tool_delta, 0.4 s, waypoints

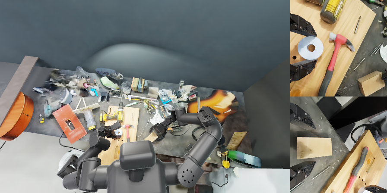R 68 1252 236, -47 79 -39, -64 0 77, 84. L -222 1239 264, 35 92 16, 43 0 -90, 63. Camera 1308, 0 90 44, 100 0 0

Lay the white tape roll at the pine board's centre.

R500500500500500500501 L497506510499499501479
